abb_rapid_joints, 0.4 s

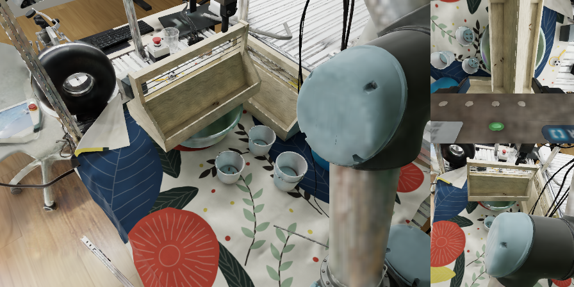R joints -9 -65 30 -56 -89 -101, 605 25 396, 0 0 -100, 100 5 0, 102. Camera 130 399 705, 47 -40 -79, -63 -77 1
MoveAbsJ [-8.6,-65.0,30.3,-56.0,-88.8,-100.6], vmax, fine, tool0;
g_MoveTo 101.8;

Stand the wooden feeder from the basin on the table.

MoveAbsJ [-8.2,-65.5,35.5,-60.9,-88.9,-100.2], vmax, fine, tool0;
g_MoveTo 102.3;
